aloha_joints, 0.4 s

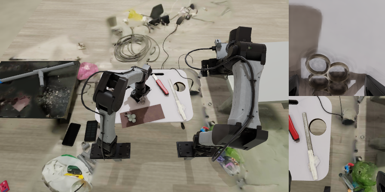R joints -12 77 98 -84 -6 -12, 278 -270 311, 47 0 -88, 2 -100 1, 98. L joints -27 114 76 -52 0 -74, 316 64 16, -1 0 -100, 73 -68 0, 73. Camera -158 33 848, 50 1 -86, -2 -100 -2
[-0.478, 1.996, 1.320, -0.899, 0.005, -1.296, 0.74, -0.208, 1.349, 1.717, -1.460, -0.100, -0.209, 1.00]

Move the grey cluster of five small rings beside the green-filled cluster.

[-0.478, 1.996, 1.314, -0.899, 0.005, -1.296, 0.70, -0.208, 1.349, 1.717, -1.460, -0.100, -0.209, 1.00]
